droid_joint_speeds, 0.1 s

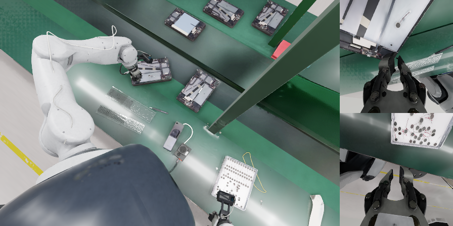R joints 54 -56 -92 -131 23 12 11, 271 -272 122, 13 11 -98, 64 -77 0, 17. L joints 38 -8 -10 -80 -12 -2 -53, 293 524 59, 2 -15 -99, 15 -98 15, 3. Camera 199 14 1029, 14 24 -96, 85 -52 0

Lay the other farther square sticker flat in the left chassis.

[0.00, 0.00, 0.00, 0.00, 0.00, 0.00, 0.00, 0.86, -0.53, -0.49, 0.43, 0.34, 0.47, 0.26, -0.10, 1.00]
